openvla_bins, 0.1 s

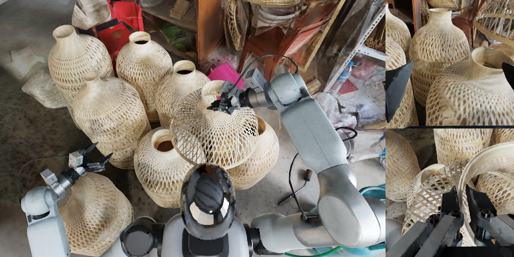R 62 -81 862, -70 10 70, 38 -78 49, 11. L -372 81 973, 57 -59 58, 82 43 -37, 92. Camera 1614, -1 -53 -85

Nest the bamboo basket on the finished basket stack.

128 128 128 128 128 128 0 141 116 127 128 138 138 255
